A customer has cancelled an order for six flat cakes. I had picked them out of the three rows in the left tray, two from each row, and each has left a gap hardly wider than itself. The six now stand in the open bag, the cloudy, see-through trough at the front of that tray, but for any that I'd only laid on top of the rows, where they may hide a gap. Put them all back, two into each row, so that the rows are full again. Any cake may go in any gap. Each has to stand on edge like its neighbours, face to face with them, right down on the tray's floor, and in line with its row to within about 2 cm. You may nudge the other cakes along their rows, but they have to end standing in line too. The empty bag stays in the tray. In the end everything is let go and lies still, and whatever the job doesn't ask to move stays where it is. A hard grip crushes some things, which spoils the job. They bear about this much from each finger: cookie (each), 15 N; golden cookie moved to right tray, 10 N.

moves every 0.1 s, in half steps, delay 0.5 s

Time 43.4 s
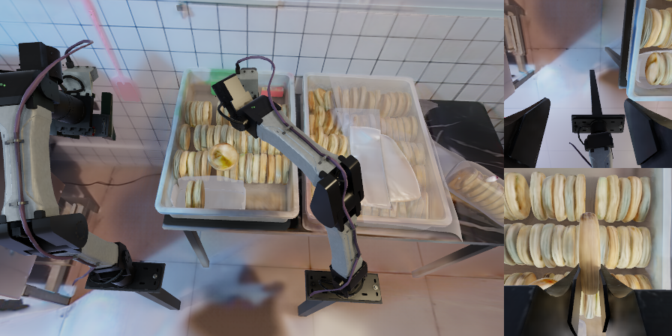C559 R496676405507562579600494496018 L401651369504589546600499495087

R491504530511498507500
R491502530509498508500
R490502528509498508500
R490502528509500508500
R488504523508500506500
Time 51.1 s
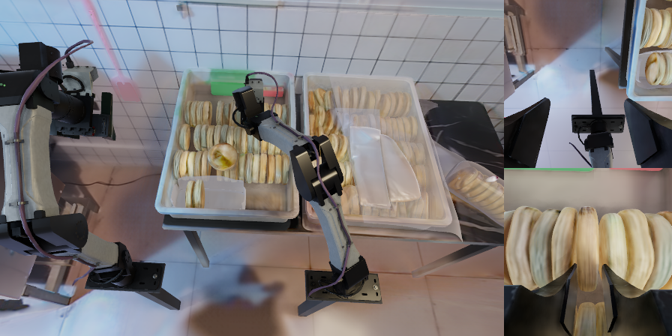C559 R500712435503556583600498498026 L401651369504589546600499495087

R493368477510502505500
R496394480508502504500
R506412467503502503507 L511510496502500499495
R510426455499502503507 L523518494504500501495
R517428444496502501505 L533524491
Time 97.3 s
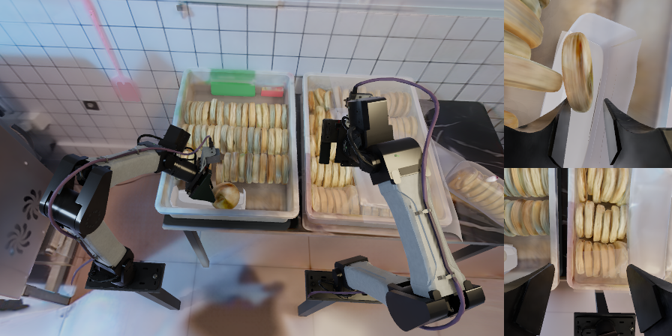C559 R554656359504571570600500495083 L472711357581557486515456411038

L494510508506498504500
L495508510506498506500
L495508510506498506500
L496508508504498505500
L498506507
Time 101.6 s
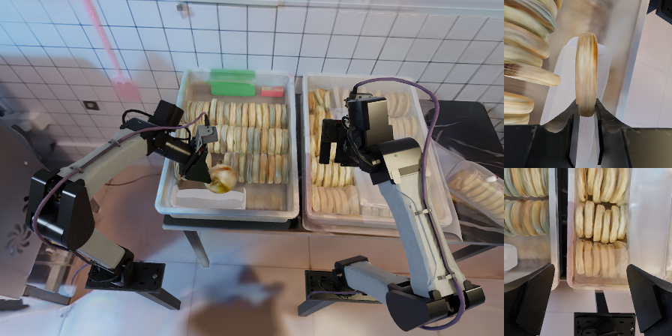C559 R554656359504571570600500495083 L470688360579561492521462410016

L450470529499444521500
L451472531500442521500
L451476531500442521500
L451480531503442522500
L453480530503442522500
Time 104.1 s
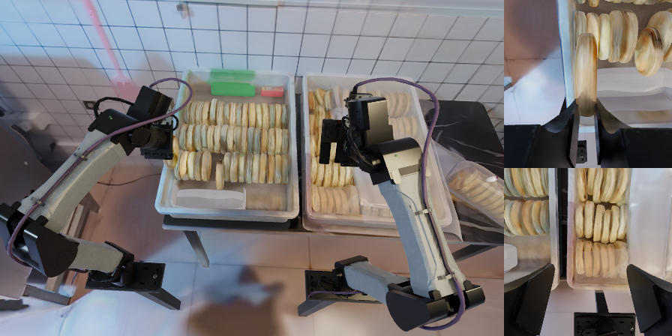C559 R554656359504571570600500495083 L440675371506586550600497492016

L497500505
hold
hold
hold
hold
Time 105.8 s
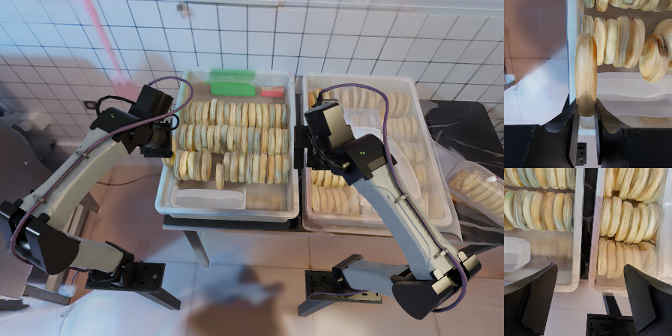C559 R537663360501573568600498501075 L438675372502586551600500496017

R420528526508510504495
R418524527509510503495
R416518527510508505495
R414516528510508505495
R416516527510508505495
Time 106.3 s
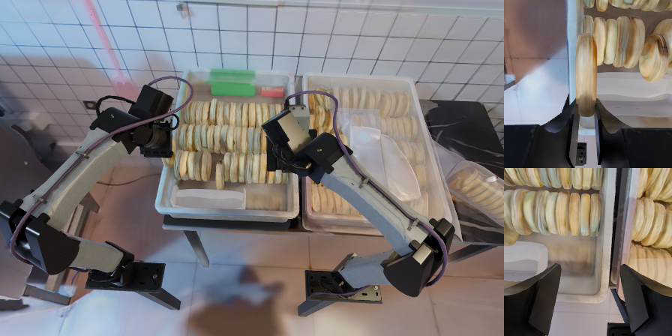C559 R521671363502573568600497500067 L438675372502586551600500496017

R414518526509508503495
R415522523509506503495
R415524523509506503495
R417526523509506501495
R415524523509506501495
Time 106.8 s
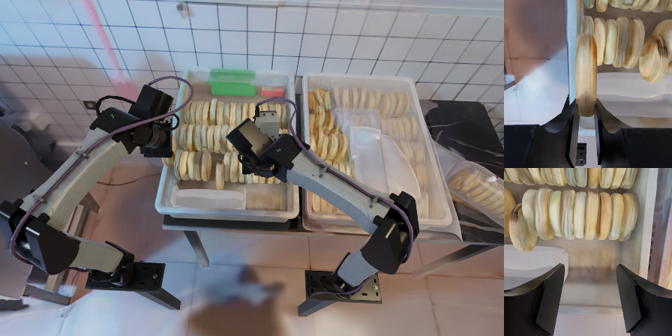C559 R505679366503574568600497500059 L438675372502586552600500496017

R417526523507506502495
R444516516507506502495
R460522513506506500495
R468524511506506498495
R464528512506504500495
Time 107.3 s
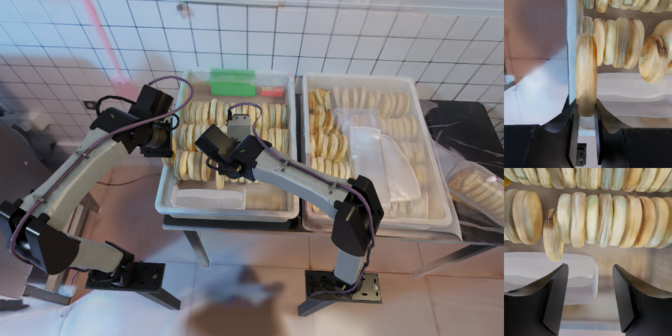C559 R488685369502573569600498499050 L438675372502586552600500496017

R466528511506504498495
R479528507506504498495
R486522509506504500495
R492520507506504500495
R496528506505504496495
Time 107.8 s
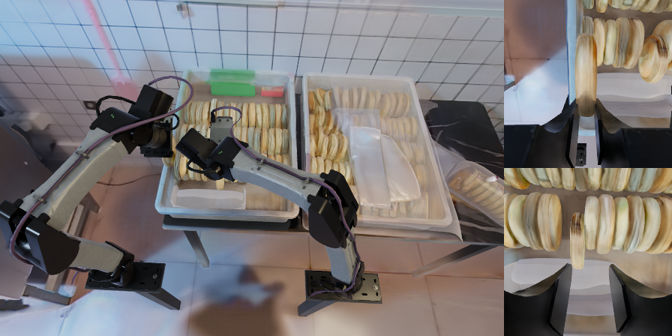C559 R477690371502572569600499498042 L438675372502586552600500496017

R501536502503504495500
R503538501502502493500
R504542499502502493500
R504536499502502493500
R504528499502502493500
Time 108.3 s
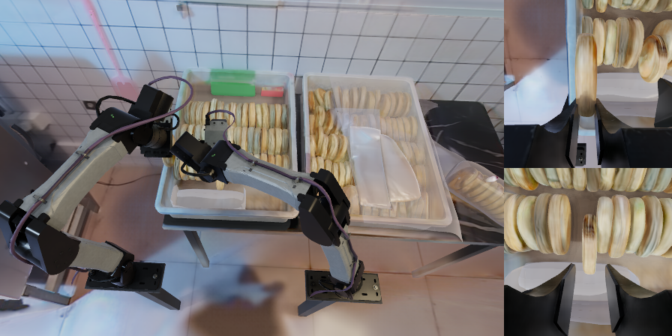C559 R474694372501571570600501498033 L439675372502586552600500496017

R503520501502502493500
R503520501502502493500
R504520499502502493500
R504520499502502493500
R504520499502502493500
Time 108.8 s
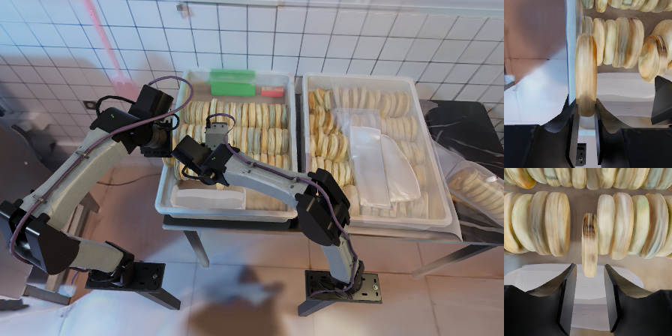C559 R474697372501571570600501498031 L439675372502586552600500496017

R504516499
R502508499
hold
hold
hold
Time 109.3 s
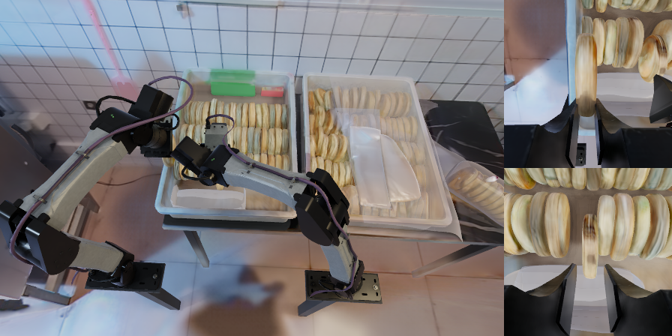C559 R473698372502570571600500498031 L439675372502586552600500496017

R497500499
R496504499
R493506498
R489508499
R492526501
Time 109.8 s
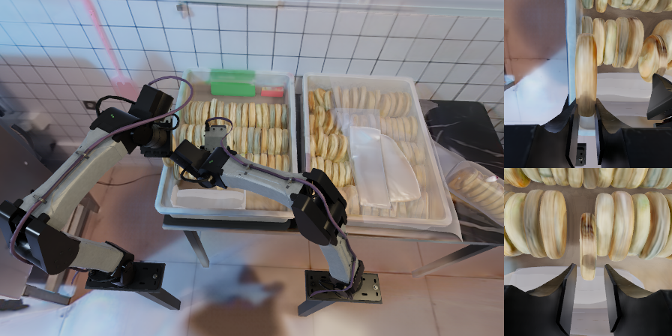C559 R474699372504570572600498497031 L439675372502586552600500496017

R492538501
R494542502
R494540502
R495530504
R495522504
R497516503
R497512503
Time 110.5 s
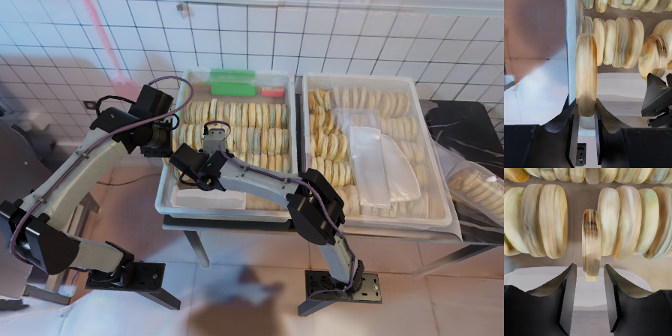C559 R473703372504570571600498497031 L439675372502586552600500496017

R501510502501500502495
R501508502500500500495
R503504501500500500495
R501502502500500500495
R503502501500500500495
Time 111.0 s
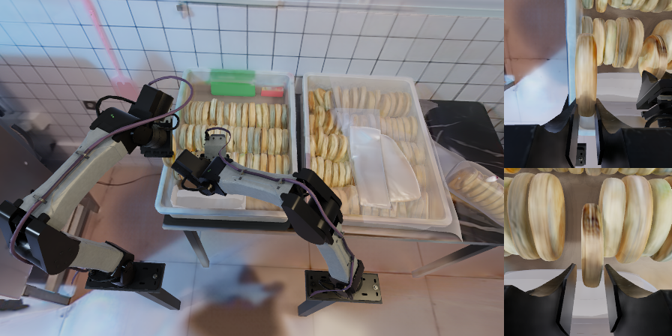C559 R473709371504570571600498497031 L439675372502586552600500496017

R503502501498500501495
R503502501498500501495
R503500501500500500495
R503500501498500501495
R501498502
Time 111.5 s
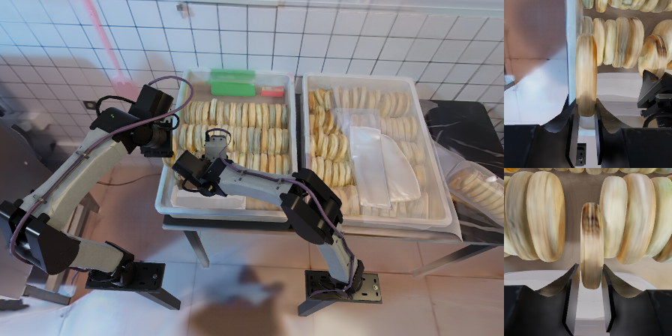C559 R473710371504570572600498497024 L439675372502586552600500496017

R499494503
R494490500
R492488501
R490486503
R492486513
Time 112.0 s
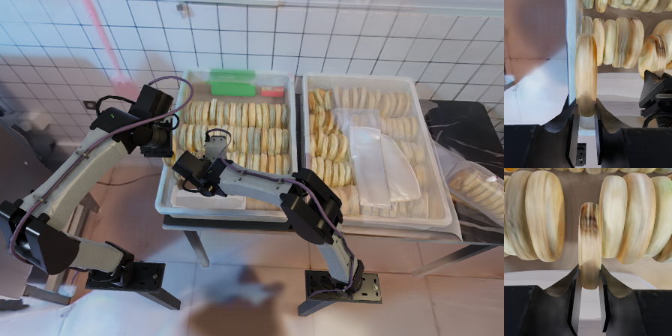C559 R473710371504570572600498497018 L439675372502586552600500496017

R494486519
R495488525
R499488528
R501488523
R500488513
R497488503
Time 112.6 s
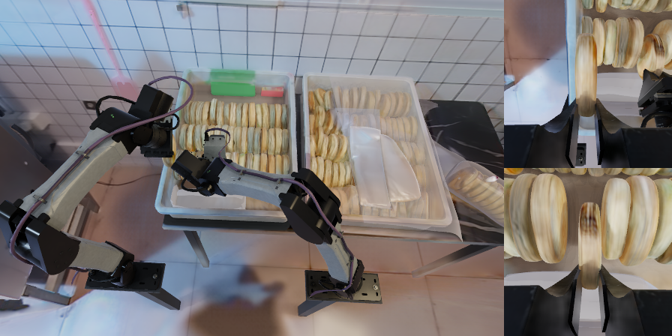C559 R472710372503569572600499497017 L439675372502586552600500496017

R494488502
R494488502
R498490501
R502496499
R504500499
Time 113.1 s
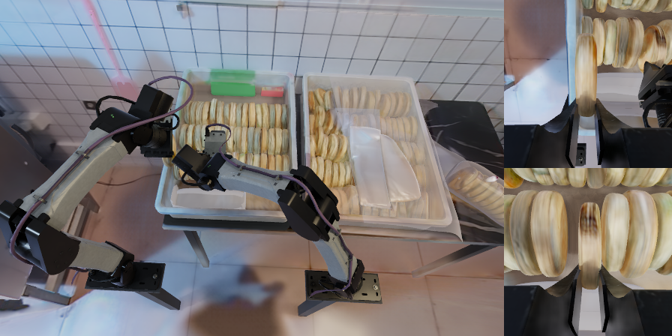C559 R472710376504569572600499495017 L439675372502586552600500496017

hold
hold
hold
hold
L485500501
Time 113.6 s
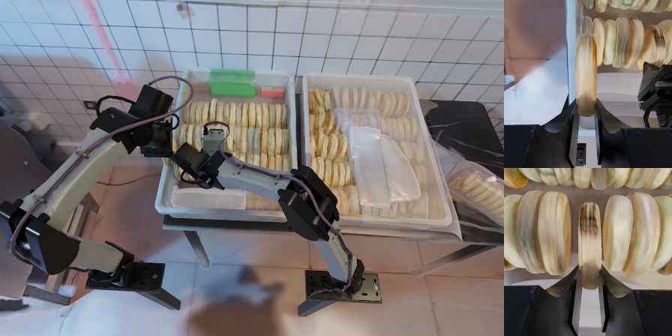C559 R471709376503570571600498497017 L439675372502586552600500496017

R500500500503500501500 L471500501
R500500506 L458500501
R501500508 L451500499
R502500512 L456500495
R499498511 L472500490501506502500
R498500513 L477502488500506500500
R496500514 L477504488
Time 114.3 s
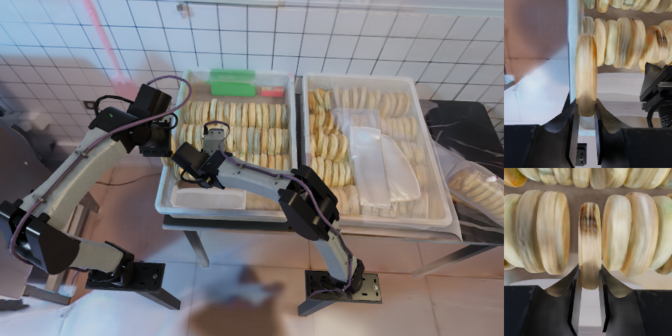C559 R472709376503571571600498497018 L437675373502586551600499497017

R492500515 L475504489
R492500515 L481504487
R492500515 L489506487
R494500513 L494506487
R495500510504500505500 L494506489
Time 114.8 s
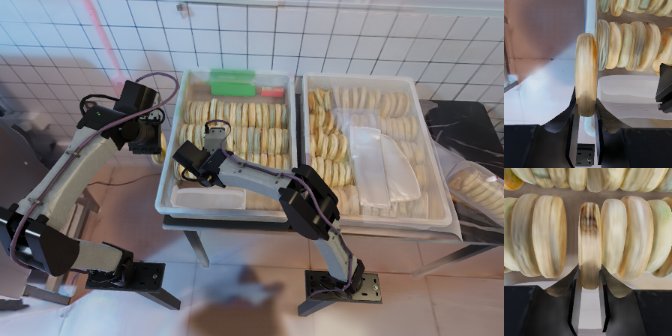C559 R473709377504571571600497497018 L431675374502586551600500497017

R496500508504500505500 L492504490
R498502507504500505500 L492504490
R498504507504500505500 L495502491
R497508505 L499500496
R499508503
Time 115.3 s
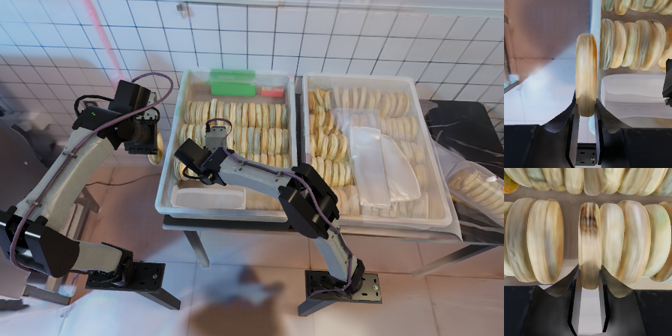C559 R474709378505571570600496497018 L429675374502586551600499497017

R498508501
R498506501
R498504501
R498504501
R498504501
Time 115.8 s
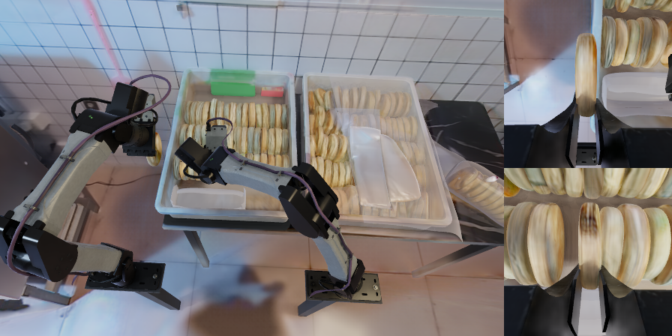C559 R474709379504571571600497497018 L428675373503586551600499496017

hold
hold
hold
hold
hold
hold
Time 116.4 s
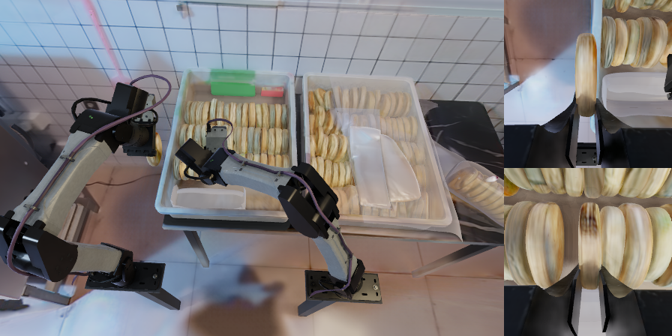C559 R473710379504570571600497497018 L428675373503586551600499496017

hold
hold
hold
hold
hold
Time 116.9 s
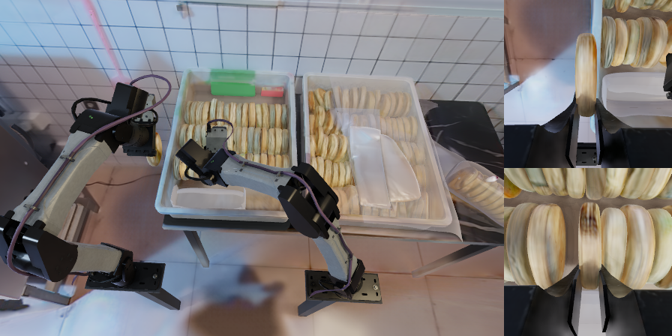C559 R473710380503569572600498497018 L428675373503586551600499496017

hold
R501498497499500498508
R499498498499500498508
R499498498500500500506
hold
R499476498
R501454497
R500424494
R497398490
R506384485
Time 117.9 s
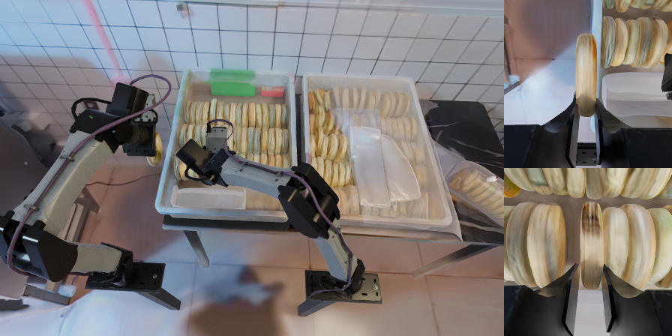C559 R473710380503570572600499497025 L428675373503586551600499496017

R517382480
R516408478
R534424481502500499508
R551438481501500497508
R568438482501500497505
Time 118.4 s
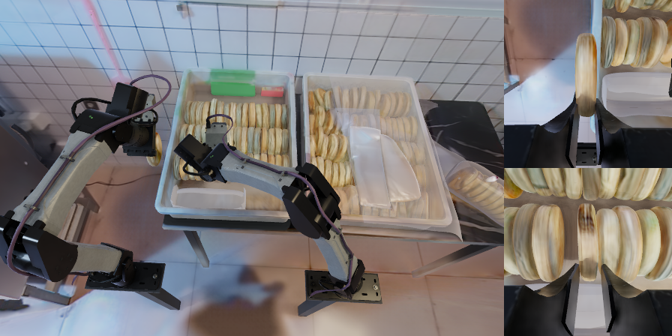C559 R474703379504571571600497497025 L428675373503586551600499496017

R554454486
R560460491499500498507
R565468492499498496507
R577470485498498494500
R558468490
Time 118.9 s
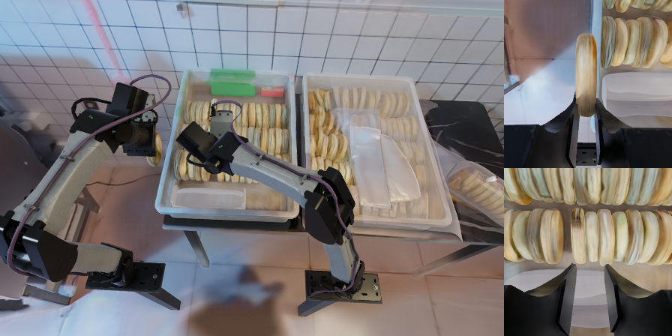C559 R479688375503570572600499497032 L428675373503586551600499496017

R558464490501498497509 L514502498
R563470488499496498509 L530502494
R581474484496496495506 L542504495
R562476490 L532504496
R560472489499496498509 L537504498501494502500
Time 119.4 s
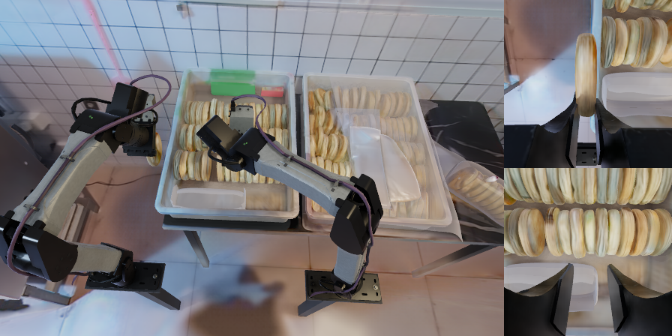C559 R491680373504570571600499496039 L428675373503586551600499496017

R563478486499496496509 L546500498501492504500
R578482481496496495506 L560500497501492504500
R559480487 L544496500503492501500
R559478487499496496509 L540490502504490501500
R561482486499494496509 L544486500507490502500
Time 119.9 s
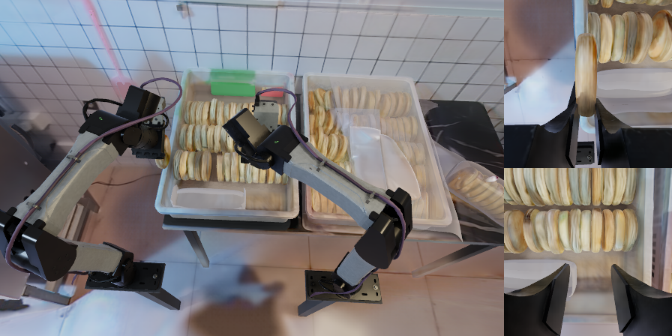C559 R505672370503569572600501495049 L434676371505586551600498493017

R577482483496496495506 L557486500505490503500
R559484487 L546490500503492503500
R556478486499494496509 L540492500503488503500
R560484485497494497509 L541492495501488504500
R574484482494494496506 L551492494502490506500
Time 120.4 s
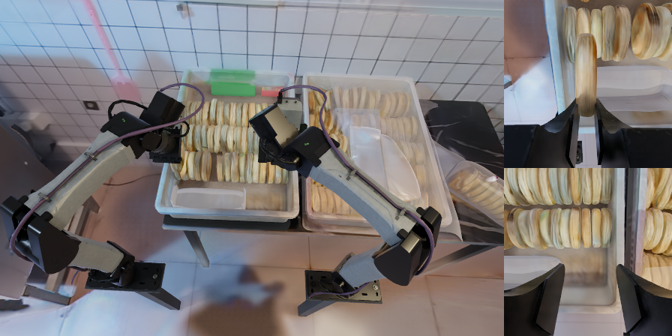C559 R518667367504570572600501494062 L445678370505587550600499492017

R556484486497494497500 L538492494501492504500
R550482486497492497509 L525494494502490506500
R546488487497490497509 L517492494502490506500
R551488488497492497505 L518492498502490506500
R545486490497492499500 L518494496500492506500
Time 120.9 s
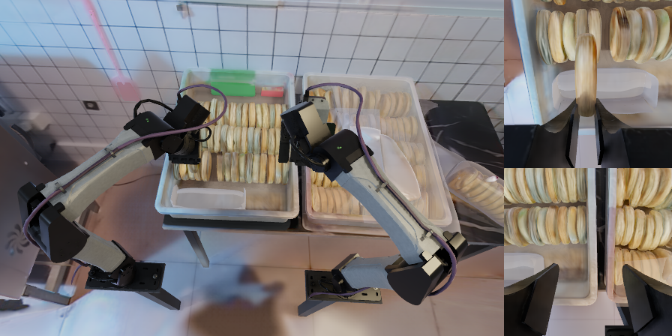C559 R532663365505570571600501492073 L458678369506586551600498492017

R529488493497490499500 L510496497501494508500
R520492496497490499505 L497494499501494508500
R515490499499490498505 L491492499501494508500
R515486499502492499500 L487492500501494508500
R513484502502494499500 L487492500501494508500
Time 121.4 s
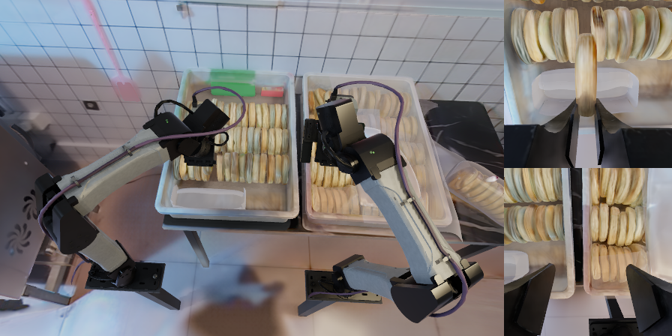C559 R545659362506570571600500491082 L467678368506586551600497493017

R511482503503494501500 L487494500501496508500
R509482503504494501500 L487494500501496508500
R510478505504494501500 L489494499502496506500
R506478504506494500500 L491496499
R502478508506494500500 L495498497
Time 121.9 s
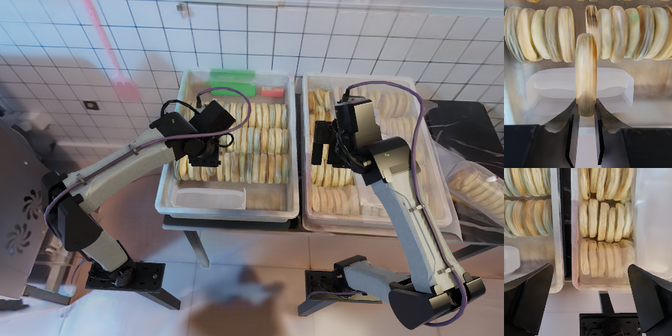C559 R551658360506572569600499493086 L469678368506586551600497494017

R497478509507494502500
R497478509507496502500
R495480510507496502500
R495478510507496502500
R497482509507496502500
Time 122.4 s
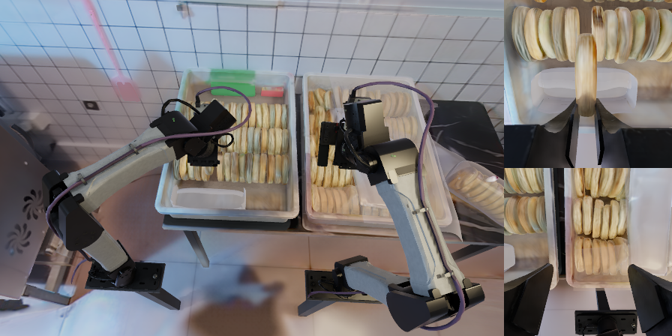C559 R554658359506573568600499493086 L467678367502586552600500496017

R499488509
R498496507
R498496507
R498496507
R498496507
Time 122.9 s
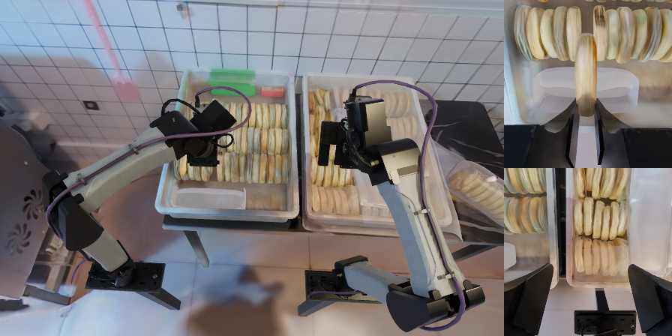C559 R554657359504572569600499495086 L467677367501586552600501496017

R498496507
R498496507
R498496507
R499496504
R499498503
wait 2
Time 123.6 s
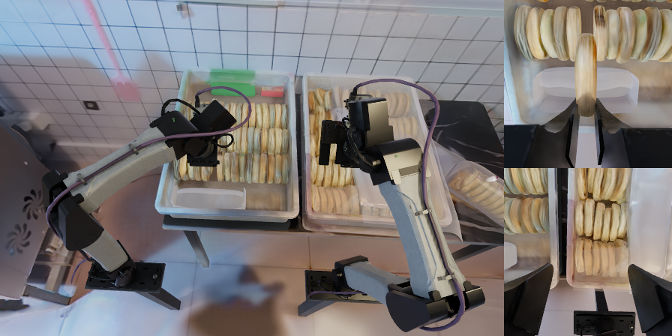C559 R554656359503572569600500496086 L467677367501586552600501496017

hold
L502502525
L502504550
L503508568
L505516578
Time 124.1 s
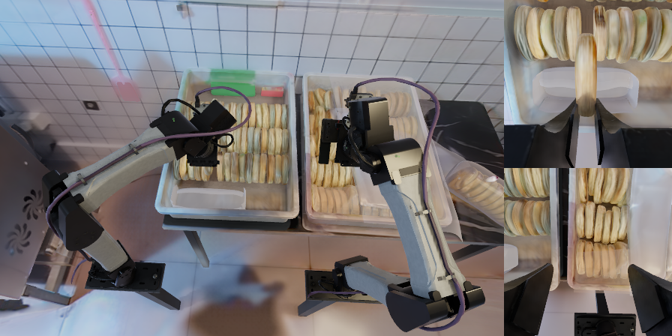C559 R554656360503571570600500496086 L467677367501586552600500496017

L506524563
L511528547499506498500
L511534528499506496500
L513540519499506496500
L506550513
L502560508
L500564506
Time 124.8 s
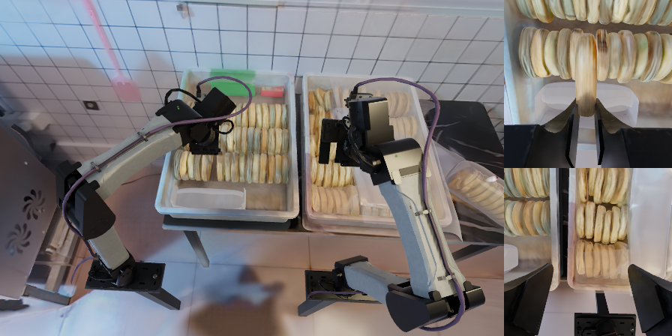C559 R554656360503571570600500496086 L467679378499586552600502499017

L501564508
L501568508
L503570510
L503570510
L503566510
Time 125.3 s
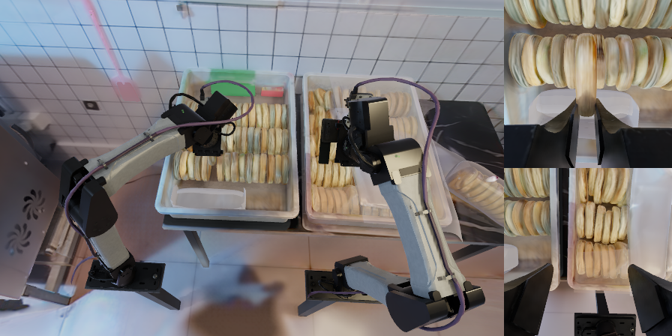C559 R554656360503571570600500496086 L468685380501585552600501497017

L503554510
L501550508
L500548506
L497548503
L497540503
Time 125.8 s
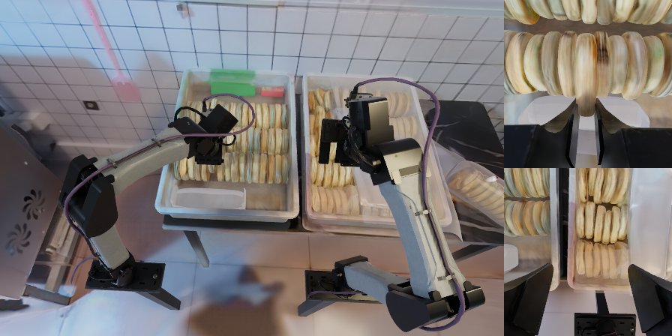C559 R554656360503571570600500496086 L468696379500586551600502497017

L497538503
L494538502
L494542500
L493544498
L491542499
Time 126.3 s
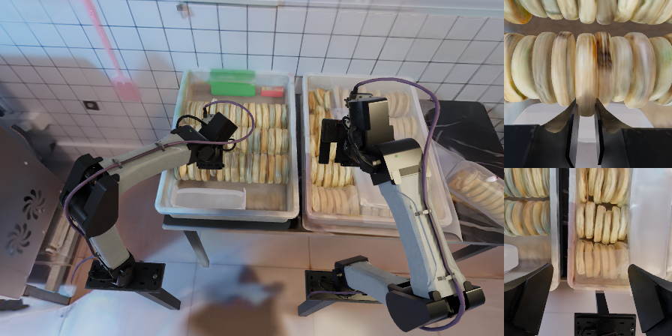C559 R554656360503571570600500496086 L468702380501585552600500497017

L493536498
L494530500
L494526502
L494526500
L493526498
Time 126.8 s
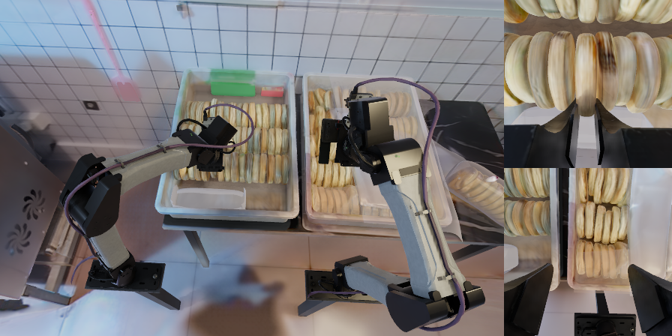C559 R554656360503571570600500496086 L468705380502585553600500497017

L493522498
L497514499
hold
hold
hold
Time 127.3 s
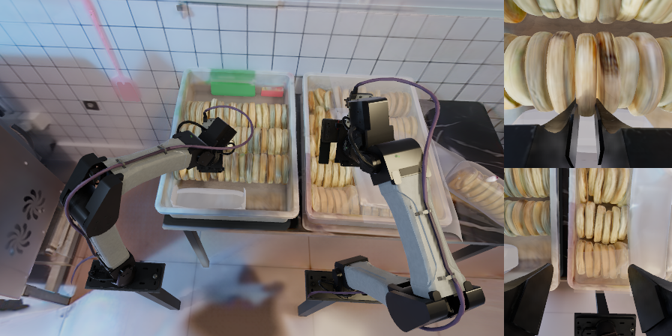C559 R554656360503571570600500496086 L468707380502585553600500497017

hold
hold
L497500499501500502514
L497500499500500500509
L497500499500500500505
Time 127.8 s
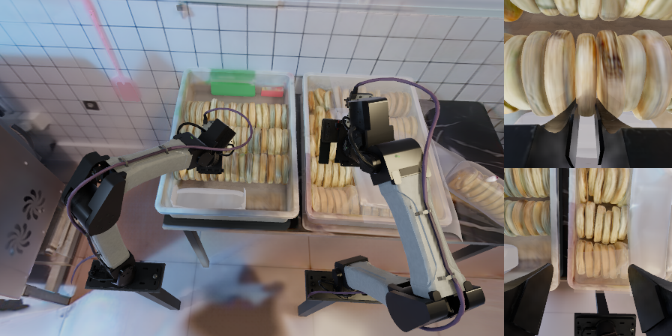C559 R554656360503571570600500496086 L468709380503586551600500496017

hold
L497478497
L499456496
L499432490
L499408484
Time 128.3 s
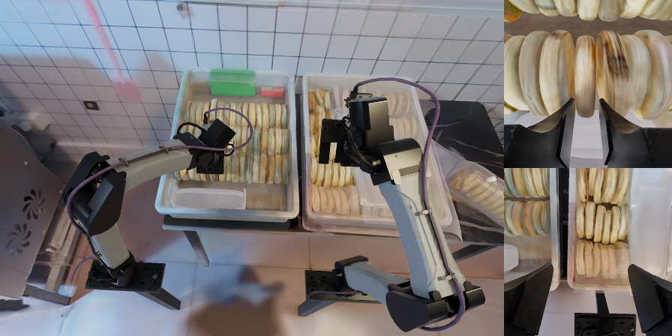C559 R554656360503571570600500496086 L468709380503586552600500495027

L496388476
L491376465
L471364469506498500508
L453362473509498501508
L422370475511498503515
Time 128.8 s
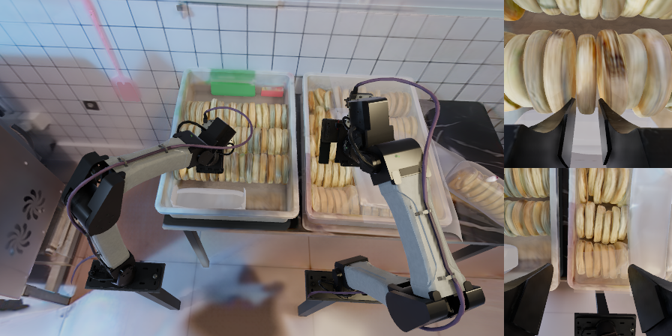C559 R554656360503571570600500496086 L468707380502586551600500495026

L400378478514500504510
L388400478512500505516
L393416476512500505511
L407438472508504506507
L411456466506506504510
